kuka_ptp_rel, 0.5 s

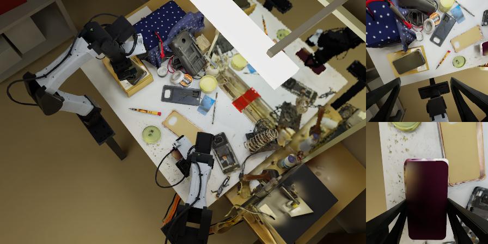R joints 42 93 55 -41 -15 -49, 202 -72 52, -3 31 -95, 100 5 -1, 73. L joints 3 70 80 -86 5 18, 219 308 240, 24 -7 -97, -27 -96 0, 98. Camera 22 -255 1338, 19 24 -95, 79 -62 0

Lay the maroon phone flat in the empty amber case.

R: PTP_REL {A1 1.43, A2 13.50, A3 15.90, A4 -3.95, A5 -0.83, A6 -4.22}
R: GRIP(66.2)
L: GRIP(98.2)
